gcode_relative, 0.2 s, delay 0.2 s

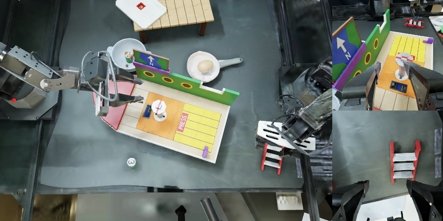R -201 -292 76, -17 5 -98, -30 -96 0, 63. L -60 87 193, 3 -94 -34, -100 -4 1, 35. Camera -313 20 825, 30 -1 -95, 0 -100 1

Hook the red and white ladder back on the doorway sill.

T1 G91 G1 X-0.3 Y-7.7 Z-3.7 A-0.3 B-0.1 C0.8 S62.6
T2 G91 G1 X0.0 Y0.0 Z0.0 A0.0 B0.0 C0.0 S34.8
